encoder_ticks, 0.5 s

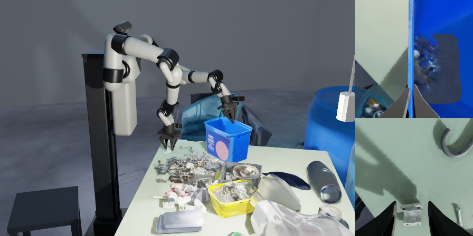R joints -84 7 -128 -100 99 24 19, 221 -54 22, 0 1 -100, 93 -36 0, 37. L joints -36 24 -35 -98 32 64 -19, 542 18 153, 33 -48 -81, -75 -66 9, 3. Camera 447 -1814 831, -10 93 -34, 99 10 0
1094,2132,588,912,3177,2326,2262,37,1641,2323,1645,934,2417,2780,1829,3

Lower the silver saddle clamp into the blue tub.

1089,2115,573,915,3196,2310,2268,0,1641,2323,1645,934,2417,2780,1829,0
